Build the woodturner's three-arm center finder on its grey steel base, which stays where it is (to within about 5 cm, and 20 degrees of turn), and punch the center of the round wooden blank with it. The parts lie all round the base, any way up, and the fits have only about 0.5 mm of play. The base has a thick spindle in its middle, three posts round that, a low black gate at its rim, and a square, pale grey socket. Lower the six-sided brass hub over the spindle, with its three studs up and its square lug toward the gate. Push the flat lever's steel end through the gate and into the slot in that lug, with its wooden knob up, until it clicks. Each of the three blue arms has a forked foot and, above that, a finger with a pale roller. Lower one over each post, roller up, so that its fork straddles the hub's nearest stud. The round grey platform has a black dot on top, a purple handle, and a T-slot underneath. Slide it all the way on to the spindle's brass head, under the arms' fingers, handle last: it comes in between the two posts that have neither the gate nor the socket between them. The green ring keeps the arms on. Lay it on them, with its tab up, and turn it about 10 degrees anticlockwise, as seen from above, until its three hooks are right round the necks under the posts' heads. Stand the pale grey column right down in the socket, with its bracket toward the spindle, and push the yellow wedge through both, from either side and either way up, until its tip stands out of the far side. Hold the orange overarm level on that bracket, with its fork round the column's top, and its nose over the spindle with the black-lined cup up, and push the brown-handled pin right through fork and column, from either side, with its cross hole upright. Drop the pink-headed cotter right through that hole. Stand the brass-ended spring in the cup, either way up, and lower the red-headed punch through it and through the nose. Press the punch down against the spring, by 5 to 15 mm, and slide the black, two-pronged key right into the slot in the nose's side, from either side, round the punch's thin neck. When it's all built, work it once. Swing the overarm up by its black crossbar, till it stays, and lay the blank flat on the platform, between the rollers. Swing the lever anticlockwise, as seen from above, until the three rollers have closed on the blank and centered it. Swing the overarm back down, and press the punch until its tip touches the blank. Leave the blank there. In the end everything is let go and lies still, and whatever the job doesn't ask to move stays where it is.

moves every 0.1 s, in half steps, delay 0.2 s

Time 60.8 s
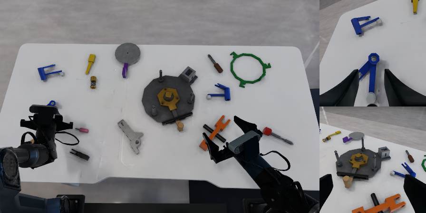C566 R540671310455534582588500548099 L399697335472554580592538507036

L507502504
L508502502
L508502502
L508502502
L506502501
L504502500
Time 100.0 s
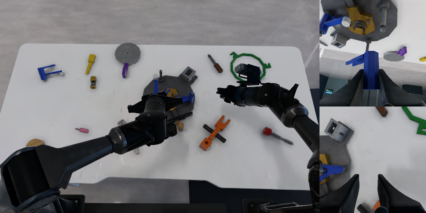C566 R557688345480584550596526494024 L493673336498571570401507491020

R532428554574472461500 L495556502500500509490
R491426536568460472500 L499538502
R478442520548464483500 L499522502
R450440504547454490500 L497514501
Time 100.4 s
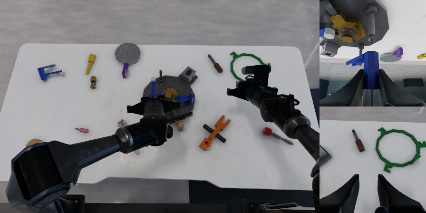C566 R566681354492564576599501510024 L492680337495570571400501492020

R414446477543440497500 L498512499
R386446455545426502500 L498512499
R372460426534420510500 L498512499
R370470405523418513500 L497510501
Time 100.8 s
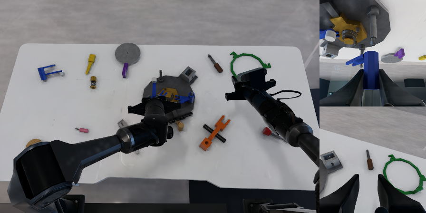C566 R555674352471547583592491538024 L492681337495570571400501492020

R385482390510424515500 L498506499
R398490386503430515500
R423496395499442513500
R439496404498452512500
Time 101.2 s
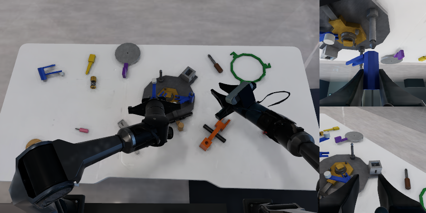C566 R536672338436538567570492571024 L492682337494571570400500492020

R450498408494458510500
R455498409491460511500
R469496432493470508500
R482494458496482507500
